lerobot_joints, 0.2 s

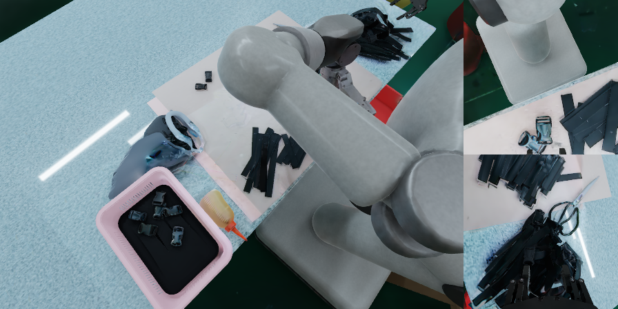R joints -70 59 67 -98 16 -13 66, 292 -499 172, 46 37 -81, 88 -29 37, 45. L joints -93 -6 119 -86 -3 -23 -63, 242 -64 62, -20 6 -98, 34 94 -1, 37. Camera 126 444 795, 28 -28 -92, -71 -70 0
{"right_j1.pos": -70.1, "right_j2.pos": 58.5, "right_j3.pos": 66.5, "right_j4.pos": -97.8, "right_j5.pos": 15.8, "right_j6.pos": -13.3, "right_j7.pos": 65.5, "right_grip.pos": 65, "left_j1.pos": -92.7, "left_j2.pos": -6.4, "left_j3.pos": 119.5, "left_j4.pos": -85.8, "left_j5.pos": -3.2, "left_j6.pos": -22.6, "left_j7.pos": -62.7, "left_grip.pos": 54}

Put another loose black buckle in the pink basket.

{"right_j1.pos": -70.1, "right_j2.pos": 58.5, "right_j3.pos": 66.5, "right_j4.pos": -97.8, "right_j5.pos": 15.8, "right_j6.pos": -13.3, "right_j7.pos": 65.5, "right_grip.pos": 66, "left_j1.pos": -89.0, "left_j2.pos": -7.3, "left_j3.pos": 122.2, "left_j4.pos": -85.9, "left_j5.pos": 0.1, "left_j6.pos": -20.3, "left_j7.pos": -60.1, "left_grip.pos": 56}
